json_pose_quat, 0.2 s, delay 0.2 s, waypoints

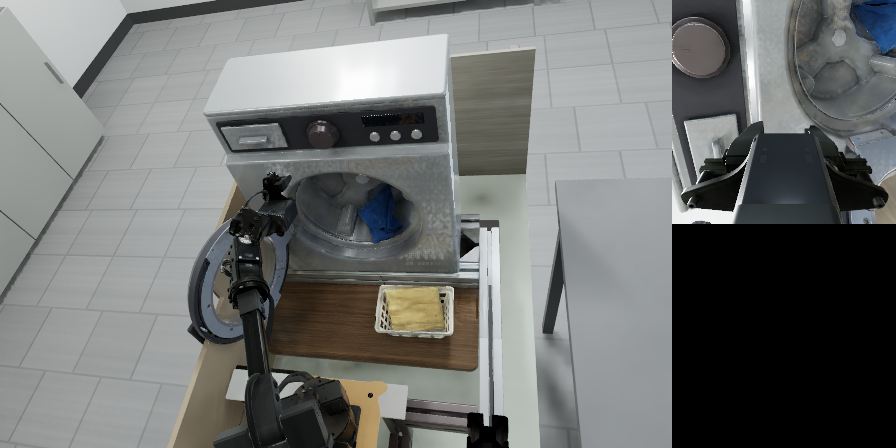R 276 61 374, 94 -1 -35, -35 0 -94, 33. Camera -199 -253 927, 57 30 -77, 19 -95 -24
{"arm": {"position": [0.276, 0.061, 0.374], "rotation": [0.398, -0.580, 0.583, -0.407], "gripper": 0.033}}

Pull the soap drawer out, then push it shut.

{"arm": {"position": [0.301, 0.104, 0.419], "rotation": [0.438, -0.561, 0.549, -0.439], "gripper": 0.034}}
